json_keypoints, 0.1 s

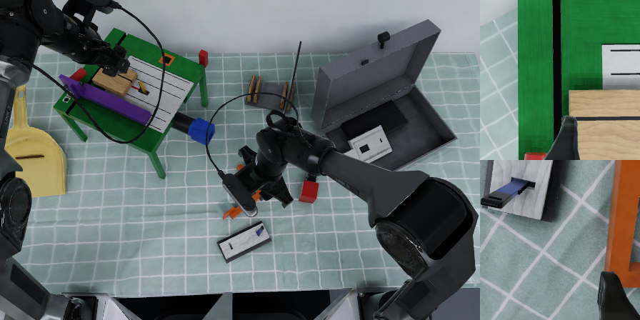R 246 -65 63, -7 8 -99, 79 62 0, 31. L 456 231 233, 36 -19 -91, -46 -89 0, 73. Camera 0 2 847, 37 -3 -93, -1 -100 3
{"right": {"points": [254.4, -75.2, 182.2, 226.2, -81.0, 62.9, 266.5, -49.4, 62.9]}, "left": {"points": [412.3, 253.7, 343.1, 434.2, 190.0, 233.4, 477.1, 272.9, 233.5]}}

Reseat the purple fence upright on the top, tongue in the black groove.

{"right": {"points": [254.5, -75.2, 182.3, 226.3, -81.1, 63.0, 266.7, -49.3, 62.9]}, "left": {"points": [394.8, 277.8, 342.9, 424.5, 216.6, 235.8, 461.4, 289.6, 235.7]}}
